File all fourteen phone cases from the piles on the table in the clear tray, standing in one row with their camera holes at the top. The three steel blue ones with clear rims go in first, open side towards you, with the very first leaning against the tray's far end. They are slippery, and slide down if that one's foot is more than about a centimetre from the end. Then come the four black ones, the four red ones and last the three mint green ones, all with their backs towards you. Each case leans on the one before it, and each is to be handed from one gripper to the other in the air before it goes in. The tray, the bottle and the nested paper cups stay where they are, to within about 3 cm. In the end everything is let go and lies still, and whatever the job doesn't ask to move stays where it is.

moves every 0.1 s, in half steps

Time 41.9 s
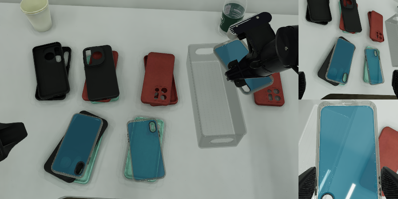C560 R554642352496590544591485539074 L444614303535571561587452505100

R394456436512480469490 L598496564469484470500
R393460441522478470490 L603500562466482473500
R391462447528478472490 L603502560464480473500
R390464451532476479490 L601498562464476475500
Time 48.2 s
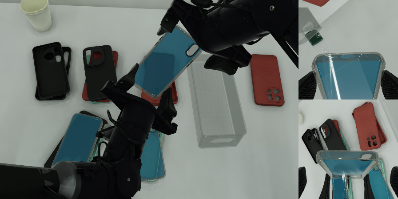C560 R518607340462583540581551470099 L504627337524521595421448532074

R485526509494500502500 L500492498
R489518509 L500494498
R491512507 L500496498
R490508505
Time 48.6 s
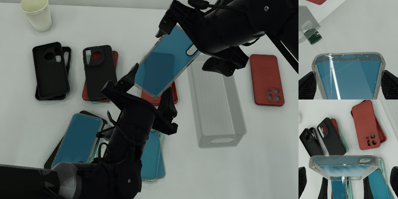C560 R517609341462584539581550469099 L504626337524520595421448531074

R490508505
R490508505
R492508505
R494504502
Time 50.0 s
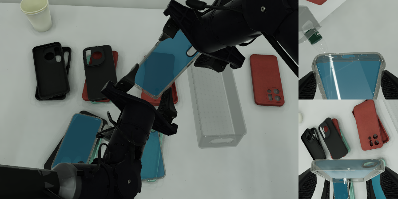C560 R516610342461584539580552469075 L504626336524520595421447531074

L500498500500500498526
L500498500502500498526
L497494484500500500517
L495492468
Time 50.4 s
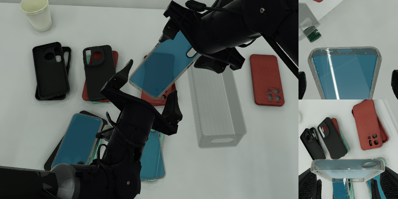C560 R516610342461584538580551468075 L504625335525519595420449531098

L494484456501510508500
L492478452499520516500
R504498504502498498490 L494480470502534528500
R507500507 L501484486503548540500
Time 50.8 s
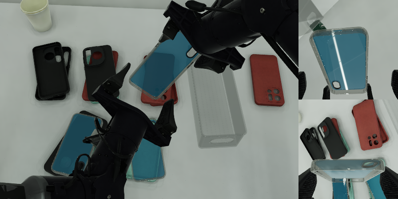C560 R516610342461584538580551469075 L502619329535519592428442539098

R509502513505498494490 L499498490506556550500
R512504519507498491490 L489508491508558553500
R516506529509498489490 L480522482509556557500
R521508534511496487490 L474532476509554561500
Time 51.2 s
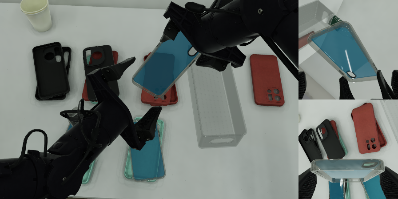C560 R517611343463584540582550471075 L500618328553525581456427552098

R527508542515496485490 L473542470511550563500
R532508548517494483490 L473548466511550563500
R534508551518494478490 L473554464509548563500
R537508555518494476490 L471556462509548565500
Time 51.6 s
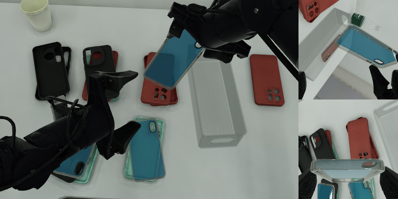C560 R521613348468584544587544478075 L496623323563539567496415553098

R539508555518492476490 L469558464509546565500
R541506557520492476490 L467560465509546565500
R541506555520492474490 L461560469509546565500
R541506555518492474490 L460556471507546566500
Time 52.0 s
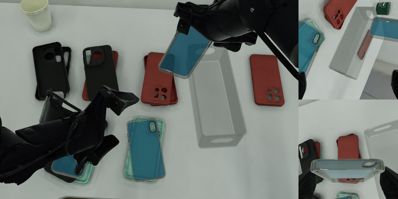C560 R526616356477583550593534487075 L491631317562558553538418544098

R541504555518490474490 L456550476507546564500
R541504555518490474490 L452544480507546564500
R540504553518490474490 L449540486507546564500
R538502551516490475490 L445538488507546564500
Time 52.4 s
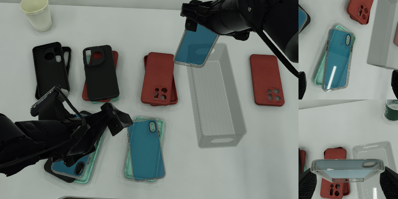C560 R532618364485581556598521496075 L482639313550577540576439522098

R536500545514492477490 L439534493505546564500
R533500541514492477490 L435534495503544564500
R529498538512494479490 L432530500501544566500
R527498536513494483490 L428526502499544566500
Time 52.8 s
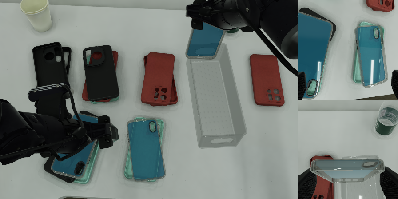C560 R536620369491579560599510502075 L474642313534588534593464501098

R525496532511496485490 L430520506499540562500
R522496528509496487490 L432514506497536556500
R520496522507498489490 L446510506496526545500
R518494521505498492490 L456508506495520537500
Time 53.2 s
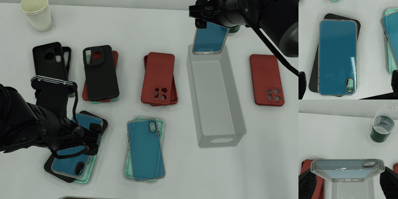C560 R538620372494578562600504505075 L465643314514594531598492480098

R513492515505498494490 L472508502494510523500
R511492513 L482508501495504514500
R509492509 L490506501495500508500
R509494509 L492506501497500506500
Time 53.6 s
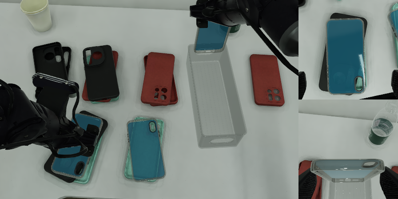C560 R539620373495577563600501507075 L462644314508595530597500476098

R509494509 L492506499496498504500
R509494509 L492506499494498504500
R507494507 L494506498496498504500
R504496506 L496504498
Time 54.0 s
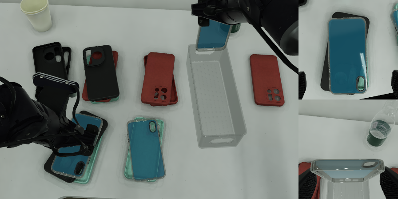C560 R540620374495577564600501506075 L462644314506596529597501476098

hold
hold
hold
hold
R498512502 L502506504
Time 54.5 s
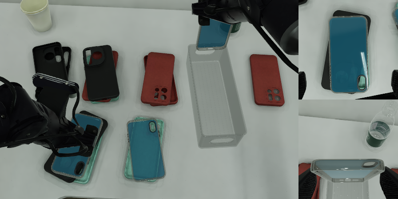C560 R540620374495577564600501506075 L461644314505596528597502476098

R497526506 L502512506
R497548508500502500490 L505522510
R497568506 L505530516
R496578504 L506542520
